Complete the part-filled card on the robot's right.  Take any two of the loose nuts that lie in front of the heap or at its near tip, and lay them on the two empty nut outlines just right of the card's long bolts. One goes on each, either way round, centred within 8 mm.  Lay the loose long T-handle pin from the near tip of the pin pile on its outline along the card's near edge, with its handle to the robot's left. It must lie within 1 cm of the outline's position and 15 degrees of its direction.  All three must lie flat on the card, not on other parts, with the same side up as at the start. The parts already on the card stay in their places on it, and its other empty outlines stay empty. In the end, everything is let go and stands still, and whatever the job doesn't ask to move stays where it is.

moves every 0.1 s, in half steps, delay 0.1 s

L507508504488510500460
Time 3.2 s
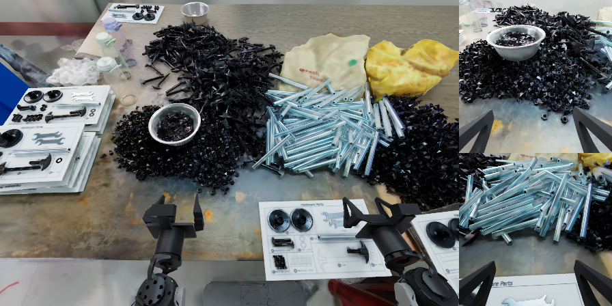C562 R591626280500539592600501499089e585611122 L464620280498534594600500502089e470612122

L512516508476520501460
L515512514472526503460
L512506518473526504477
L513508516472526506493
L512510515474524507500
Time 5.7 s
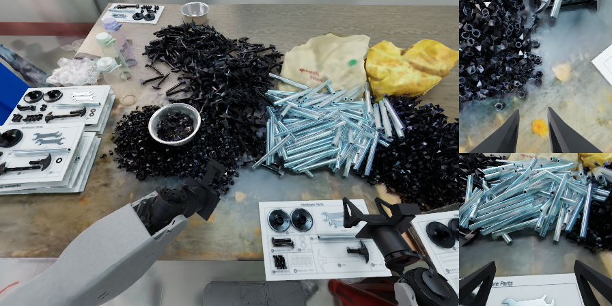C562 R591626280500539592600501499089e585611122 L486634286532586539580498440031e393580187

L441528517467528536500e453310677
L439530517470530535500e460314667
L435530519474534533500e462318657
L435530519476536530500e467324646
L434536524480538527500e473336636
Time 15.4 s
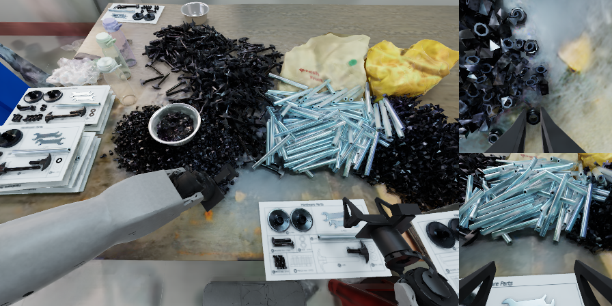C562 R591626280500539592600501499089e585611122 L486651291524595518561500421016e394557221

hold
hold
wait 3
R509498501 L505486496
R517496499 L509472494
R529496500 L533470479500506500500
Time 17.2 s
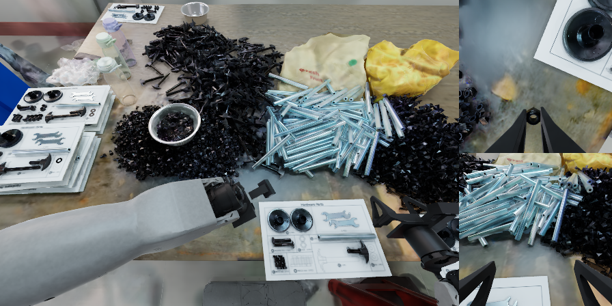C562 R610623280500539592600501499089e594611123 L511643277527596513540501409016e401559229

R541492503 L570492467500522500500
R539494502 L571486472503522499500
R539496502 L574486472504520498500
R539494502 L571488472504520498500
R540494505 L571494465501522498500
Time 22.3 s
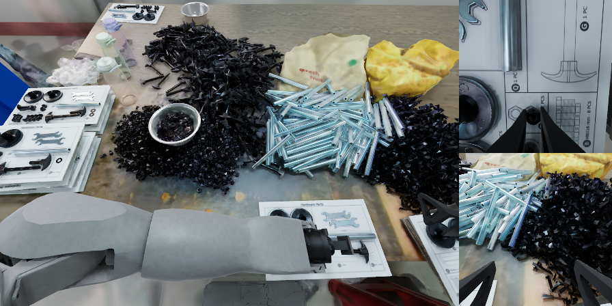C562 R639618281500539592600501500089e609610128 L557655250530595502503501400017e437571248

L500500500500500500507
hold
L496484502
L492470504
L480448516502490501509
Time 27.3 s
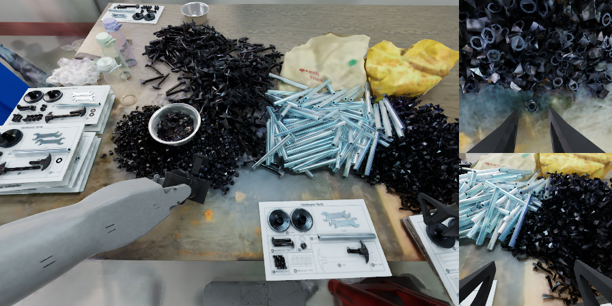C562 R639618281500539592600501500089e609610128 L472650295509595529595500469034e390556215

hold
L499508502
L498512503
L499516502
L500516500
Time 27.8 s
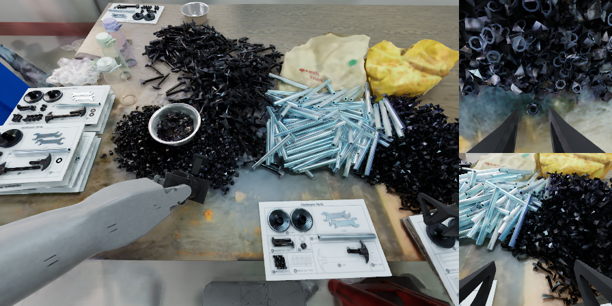C562 R639618281500539592600501500089e609610128 L471651295509595529595501469034e390556216

L500510500
L500508500
L501508503e503514495
L499508502e503514495
L500512493
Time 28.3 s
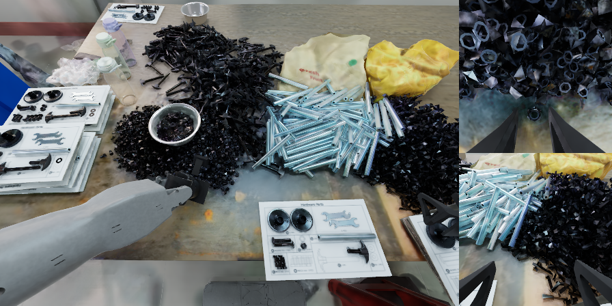C562 R639618281500539592600501500089e609610128 L471654296509595530595500470034e391558215

L501508496
hold
hold
hold
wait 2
L500500500499500502475
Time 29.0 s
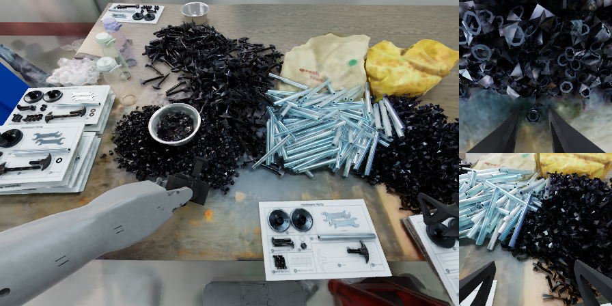C562 R639618281500539592600501500089e609610128 L471655295509595529595500469034e391559215

L501500503500500500475
L502500504500500500487
L501502503502500501494
L499502502502500501494
L499500502500500500494
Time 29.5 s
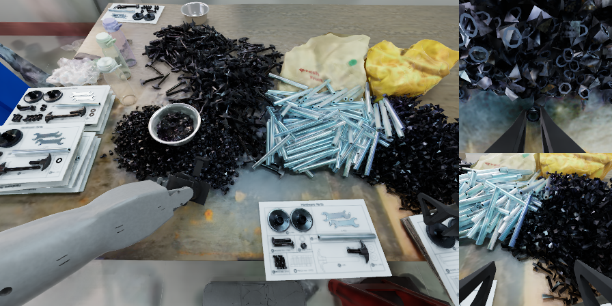C562 R639618281500539592600501500089e609610128 L471656295509595529595501469016e391559215

L499490502500500500504
L499482502
L499470502
L500458500
L498468503
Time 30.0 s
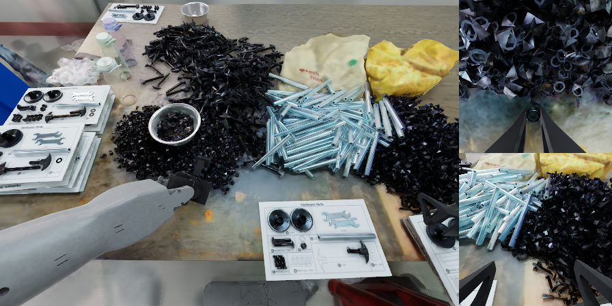C562 R639618281500539592600501500089e609610128 L472653295509596528595500468016e391558216

L494486506
hold
hold
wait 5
L505484496
L512470493
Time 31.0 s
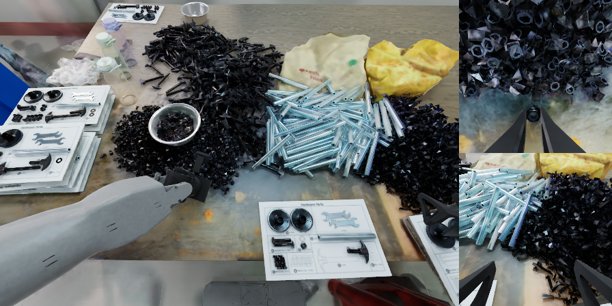C562 R639618281500539592600501500089e609610128 L472649295508595529595501469016e390557215

L537470484
L561474476499504497500
L560482477499504494500
L566490476500504493500
L567492475501504496500
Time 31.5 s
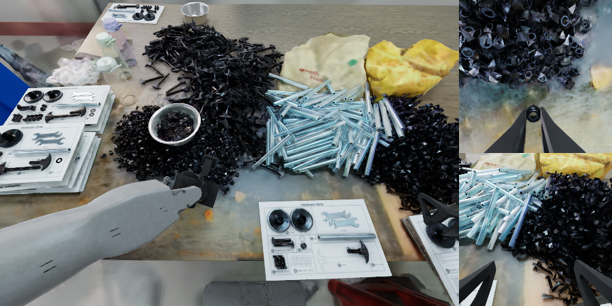C562 R639618281500539592600501500089e609610128 L481644290510596528595500468016e392558217

L573494469501506496500
L557498475499504494500
L554498476499504494500
L561498473498504496500e522510524
L571498468498504496500e527514528
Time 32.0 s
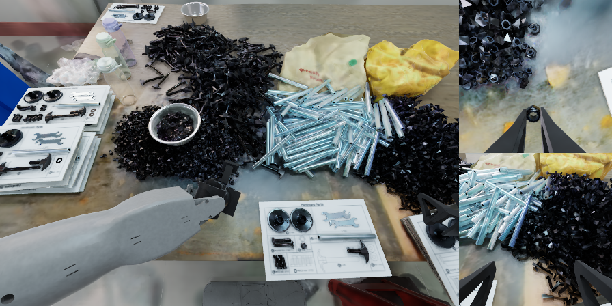C562 R639618281500539592600501500089e609610128 L495643285514595527593497465016e396561221

L550498478
L561492480502506494500
L563494477501504496500
L570496470499504494500
L551498476499504494500
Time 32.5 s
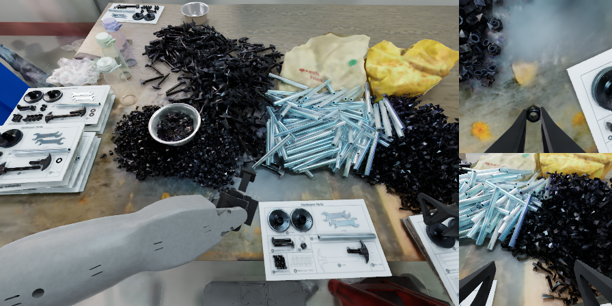C562 R639618281500539592600501500089e609610128 L508643278515595526592495462016e402565226

L558496473499506494500
L562496471498504496500
L571498468499504494500
L554498476499504494500
L558496473499504494500
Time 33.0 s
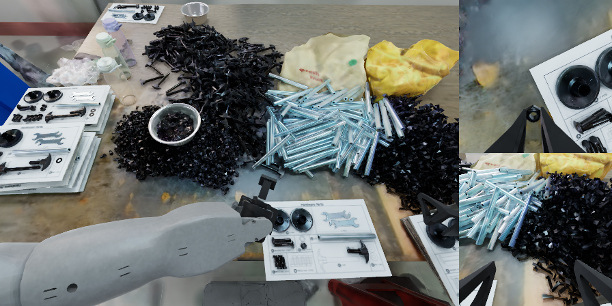C562 R639618281500539592600501500089e609610128 L523642272521595524590491458016e410569230

L564498472498504496500e539510528
L572498466498504496500e546500542
L554496476499506497500
L559484491503506495500
L565488488503504495500
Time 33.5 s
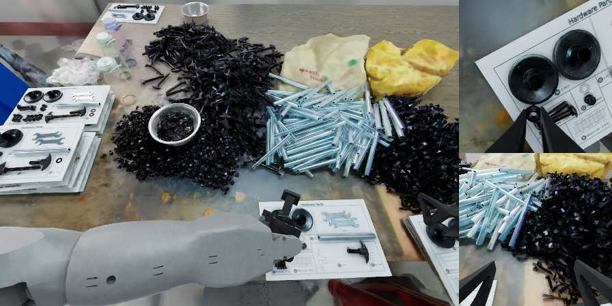C562 R639618281500539592600501500089e609610128 L537643264524595520588487455016e419571238

L566494479501504496500
L564500475
L554502483
L540504490
L530506494
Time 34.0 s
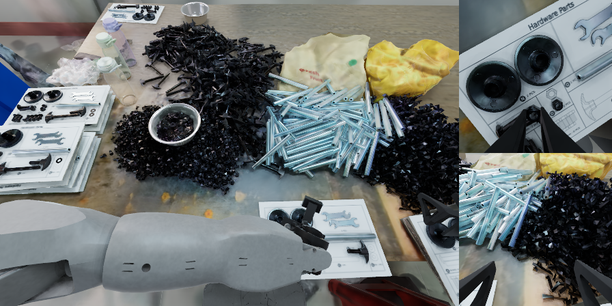C562 R639618281500539592600501500089e609610128 L549644258526595520587486453016e429569245

L525508495
L518510495
L511506498
L508508498
L508512498
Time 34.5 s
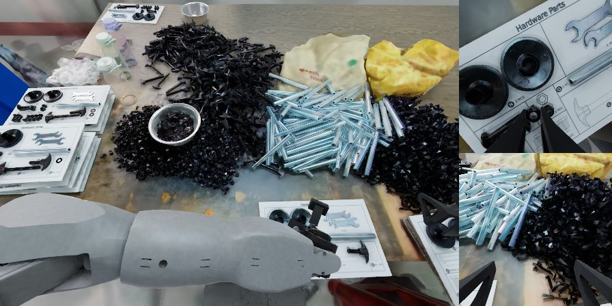C562 R639618281500539592600501500089e609610128 L552646258525595520588486454016e432570247

L508510496e503520488
L508510496e503522485
L506510494
L506508499
L506504499
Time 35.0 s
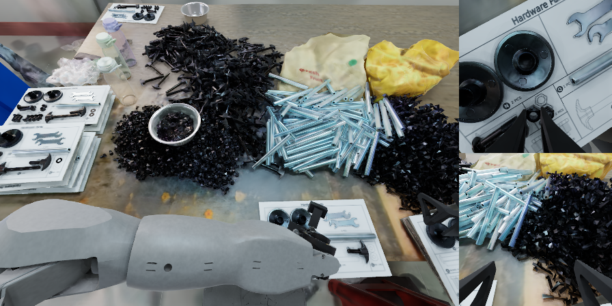C562 R639618281500539592600501500089e609610128 L552649257525595520588486454016e433573245

L506502502e500510493
L504500501e500510493
hold
hold
hold
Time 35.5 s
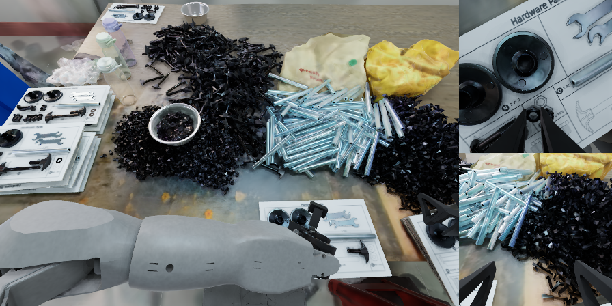C562 R639618281500539592600501500089e609610128 L553650257525595520588486454016e434574245

L504498501
hold
L506506499
L508512498
L510514499e505526482
L509514497e503530478
L506514494e502526479
L505512496e500522481
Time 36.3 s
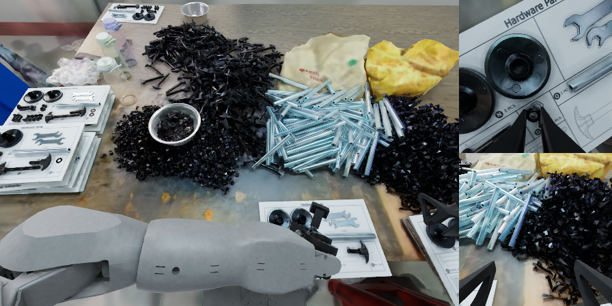C562 R639618281500539592600501500089e609610128 L555652257526594520588486454016e435576244

L504510498e500522481
L504508501e499520483
L503508499e499520483
L503506499e498516484
Le499514487
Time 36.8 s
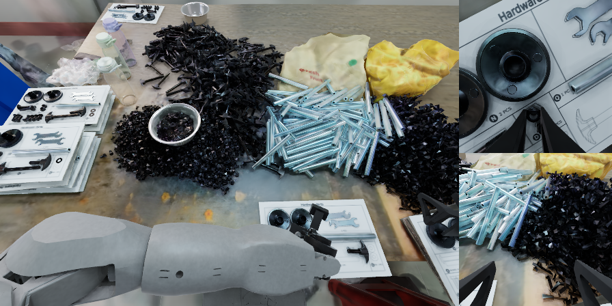C562 R639618281500539592600501500089e609610128 L555655256525595520588486454016e436579242

Le498510489
Le495510489
Le496510488
Le496510488
Le496510488
Le495510489
L499500502500500500514
L501500503501500498509
L499500502500500500505
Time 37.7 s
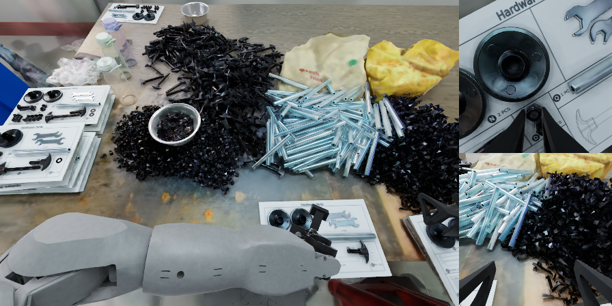C562 R639618281500539592600501500089e609610128 L556655256526595520587486453025e436579242

Le498510489
L497484505e495492504
L494470506
L489444524504492498505e493428551
L488422537508484496505e493400565
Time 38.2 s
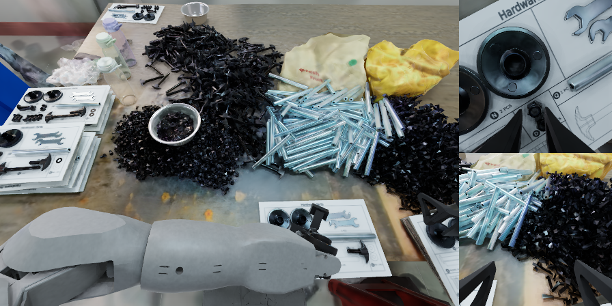C562 R639618281500539592600501500089e609610128 L555651256525595519588486455026e435573245

L478426560509476494500
L470436571511472495500e479418539
L466456563508476498500e479438525
L463474560507478500500
L462486561507476497500
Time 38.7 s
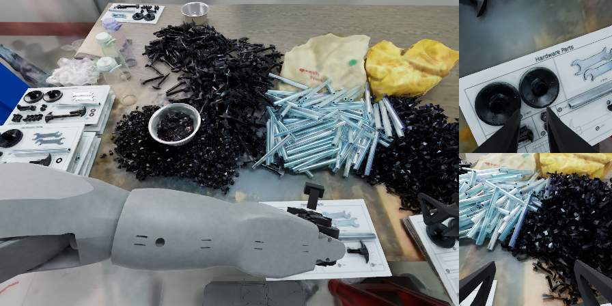C562 R639618281500539592600501500089e609610128 L550637270525592531595484473028e432558254

L461494556504476498500
L459494559504474498500
L459494562506474499500
L465490561508476498500
L463488564508476498500
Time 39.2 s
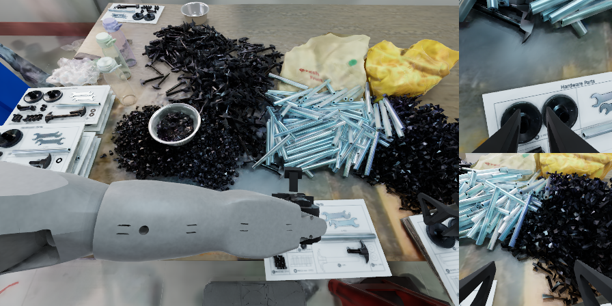C562 R639618281500539592600501500089e609610128 L542637282519590539598483490028e428554253

L460492565506474499500
L461494560506476499500
L461490563507476500500
L460490565507474500500
L464488562507476500500
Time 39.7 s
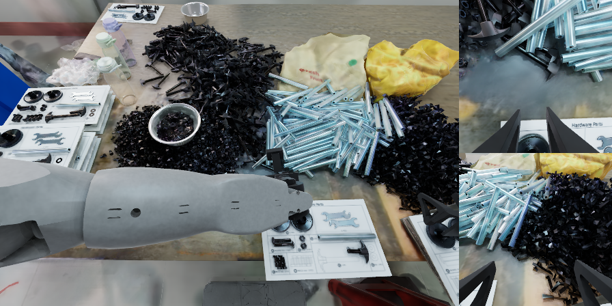C562 R639618281500539592600501500089e609610128 L533635297512588547598481511028e426551254

L464488562507478500500
L462492561506476502500
L465494556506476502500
L465492561506478502500
L470494560507480500500
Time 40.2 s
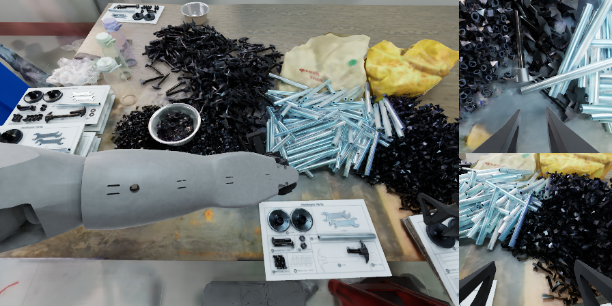C562 R639618281500539592600501500089e609610128 L521634314499585553593482532028e426546256

L475498548506484499500
L478508538502492501500
L480514530
L486514525e494536484
L492518516e493548478
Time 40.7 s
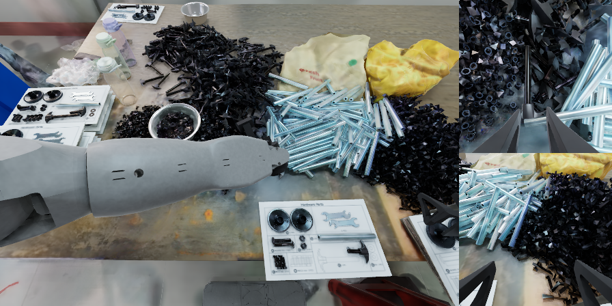C562 R639618281500539592600501500089e609610128 L517633325495583556591481537028e427547256

L489528505
L487534494
L490524501e497530486
L497516505e498532484
L496512502
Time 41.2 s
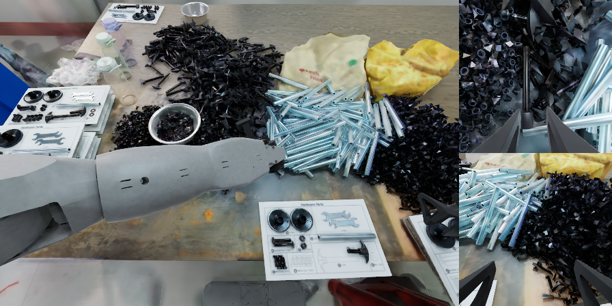C562 R639618281500539592600501500089e609610128 L517636327496583556591480537028e427553253

L493518496
L494514498
L496510499
L499508502e499518490
L500506500e499518490
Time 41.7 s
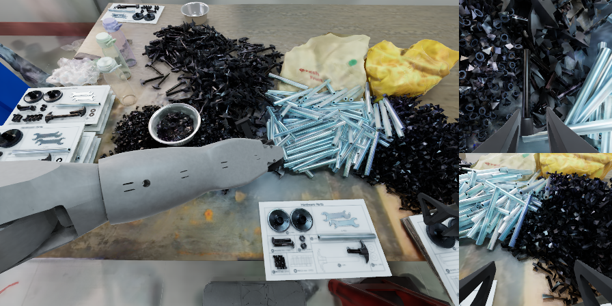C562 R639618281500539592600501500089e609610128 L516638327495583556591480537028e427556252

L499510494
L498506496
hold
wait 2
L494508506
L491516511
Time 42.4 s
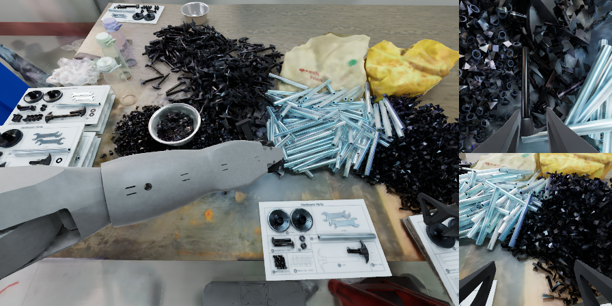C562 R639618281500539592600501500089e609610128 L516639327495583555591480537028e427558251

L490520512e500540478
L495518508e500548474
L493528496498498499500
L490534489
L493522500
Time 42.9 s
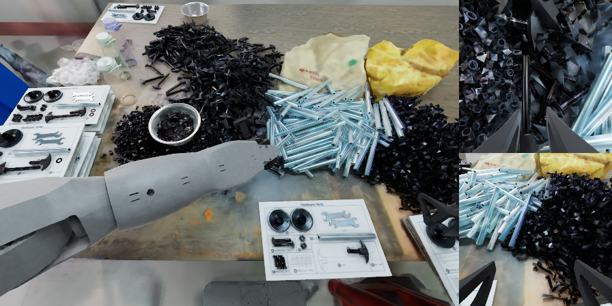C562 R639618281500539592600501500089e609610128 L514643330495583555591480538028e428564248

L498510503e502524487
L501506503e503526485
L501510498
L499520490
L499512497
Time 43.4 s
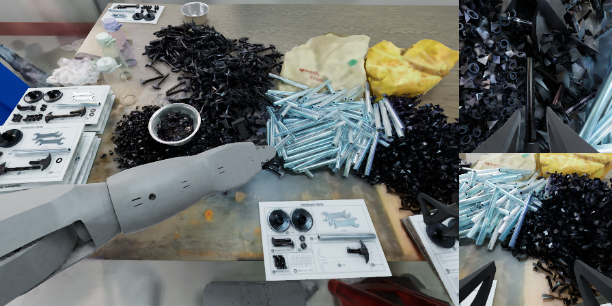C562 R639618281500539592600501500089e609610128 L513644331495583556590480538028e428567246

L501506498
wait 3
L504502498
L506504494
L503504495500498500477
L502504497500498500477
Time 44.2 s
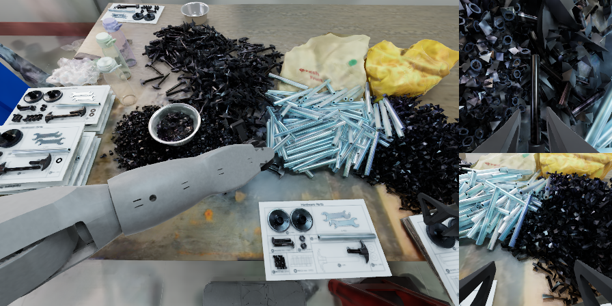C562 R639618281500539592600501500089e609610128 L512646331494583556590480538023e428567246

L500502500500500500488
L499502497498500499495
L499502497500500500495
L499502497500500500495
L501492498
L498484499
L498470499
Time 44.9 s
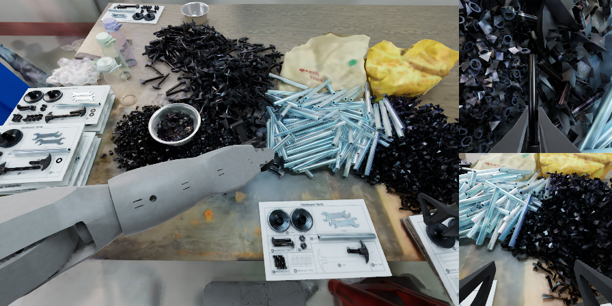C562 R639618281500539592600501500089e609610128 L513646331495583556590480539011e428567246

L502456501
L498458513
L498466521
L500480514
L498494506
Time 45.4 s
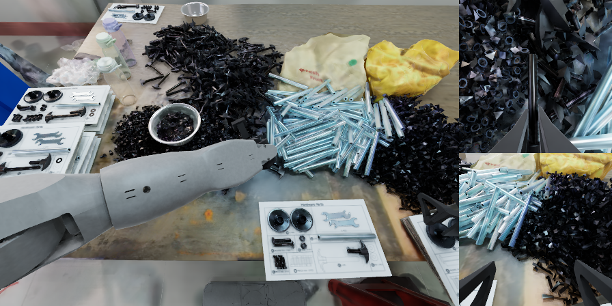C562 R639618281500539592600501500089e609610128 L513641329494584554590481539011e427561249

L499496504
L499494504
L499494504
L499496504
L501496503
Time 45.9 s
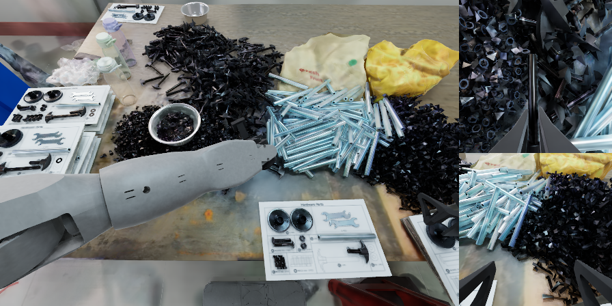C562 R639618281500539592600501500089e609610128 L513641329494584555590481539011e426561249

hold
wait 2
L504484498
L506468494
L518448488500510500490
L526440481503520499490
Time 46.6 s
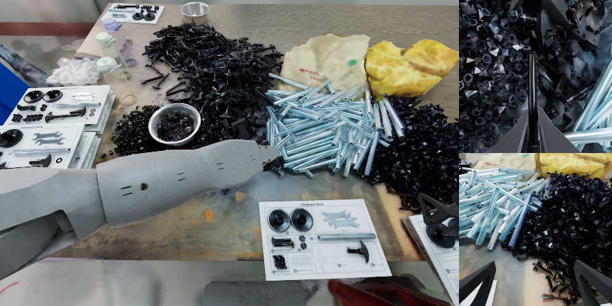C562 R639618281500539592600501500089e609610128 L514638327495584554591481537011e425557251

L534456467501530498490
L533482453500536500490
L533498445499536502490e478536469
L535506444499536502490e482554462
L540518435497538501490e485554461
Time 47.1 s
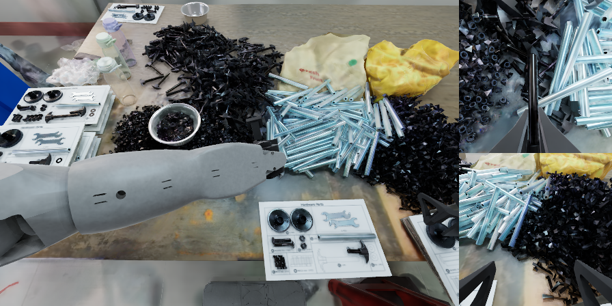C562 R639618281500539592600501500089e609610128 L523629320510582556597480511011e421553250

L537528426494538501490
L533526431493538503490
L538508446499538502490e493522481
L540496457503536499490e496528481
L540504450501534498490
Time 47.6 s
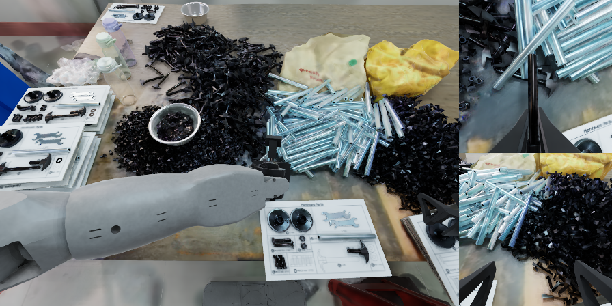C562 R639618281500539592600501500089e609610128 L533632306528583549596481478011e419561244

L536524430496538502490
L536516438496538502490e501526484
L538506446499536502490e503536481
L541506448499534497490
L538518434496538502490
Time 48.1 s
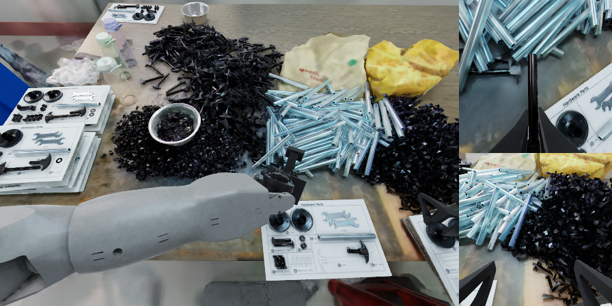C562 R639618281500539592600501500089e609610128 L543633293542582538584481449011e419566241

L539514440499538502490e513526492
L543502449500538500490e517530489
L547502447499536497490
L541516431496538502490
L541510441499536502490
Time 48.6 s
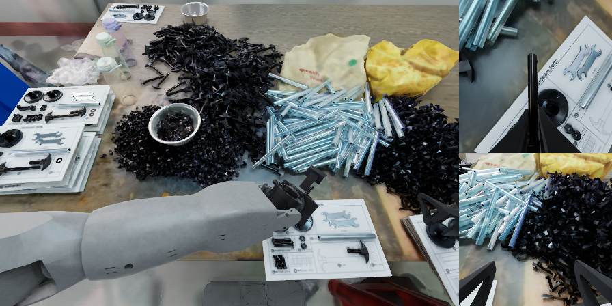C562 R639618281500539592600501500089e609610128 L553638276551584518560480422011e422569241

L545500450502536501490e527508513
L546494456503536499490e532508514
L544504448500536500490
L541510441497538501490
L542510444499538502490
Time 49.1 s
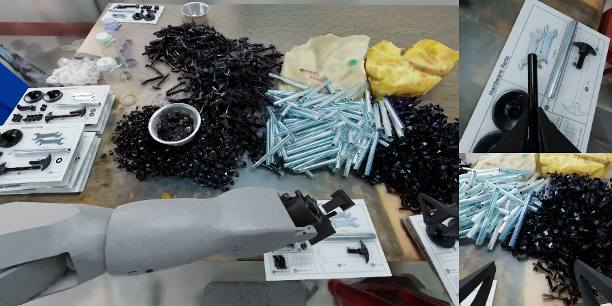C562 R639618281500539592600501500089e609610128 L563639261555583499530479407011e429569245

L543502456502536501490e543502521
L545500460503534499490e544508517
L542510451500532500490
L525512462499520502490
L521512471500508500490e520526492
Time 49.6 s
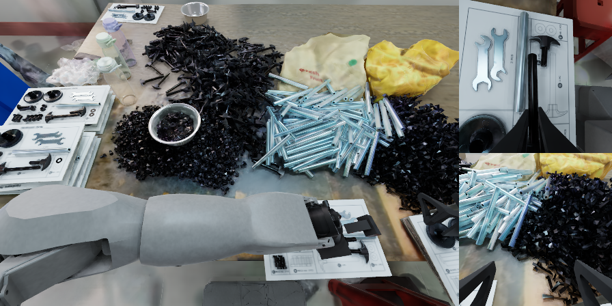C562 R639618281500539592600501500089e609610128 L572641251553584486505480402011e437569250

L525510480e514540478
L518516476
L509528465
L509522475
L512514486
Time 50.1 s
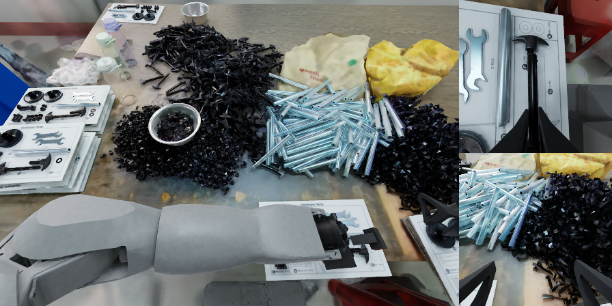C562 R639618281500539592600501500089e609610128 L575644246553584485503481402011e441575247

L510512492e509522487
L507514493e507524486
L504516491
L502514487
L502510489
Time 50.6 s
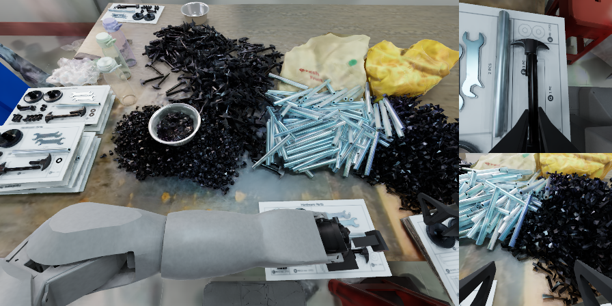C562 R639618281500539592600501500089e609610128 L577646246553583486503482402011e442578245

L503508492
L503506495
L503506495
L503504495e503510492
L503502495e503510492
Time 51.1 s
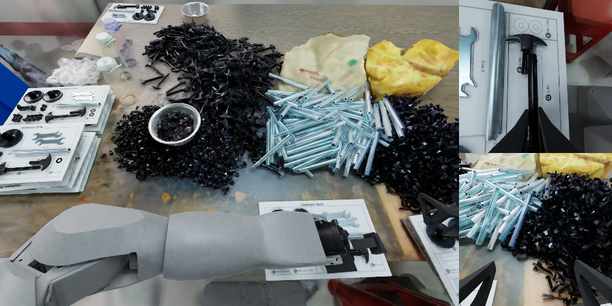C562 R639618281500539592600501500089e609610128 L577648245553584486503481402011e443579245

L502502494
L497504493
L499502497
L499502497
hold
